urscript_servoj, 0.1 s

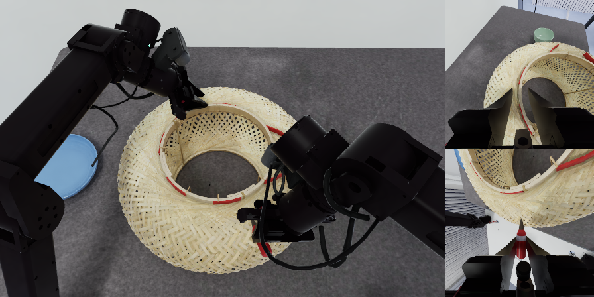R joints 44 78 79 -76 -24 38, 142 -67 218, -12 46 -88, 13 -87 -47, 17. L joints -19 120 120 -60 36 44, 439 39 212, 17 -69 -70, -96 -27 3, 30. Camera 0 0 700, 54 -1 -84, -1 -100 1
servoj([0.7650, 1.3557, 1.3793, -1.3350, -0.4184, 0.6599]) # right
rq_move(206) # right
servoj([-0.3401, 2.0882, 2.0957, -1.0520, 0.6252, 0.7747]) # left
rq_move(171) # left

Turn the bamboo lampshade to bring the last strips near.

servoj([0.7629, 1.3515, 1.3739, -1.3555, -0.4521, 0.6557]) # right
rq_move(255) # right
servoj([-0.3584, 1.9575, 1.9020, -0.8790, 0.4980, 0.5892]) # left
rq_move(169) # left
